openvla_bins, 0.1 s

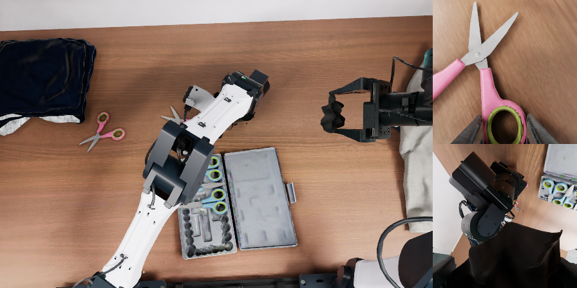R 234 -63 694, -73 -3 68, 0 100 5, 68. L -44 -65 969, -57 8 82, 37 -87 34, 30. Camera 896, 0 -36 -93

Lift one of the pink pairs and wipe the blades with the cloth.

128 128 128 128 128 128 77 126 130 125 132 129 137 0
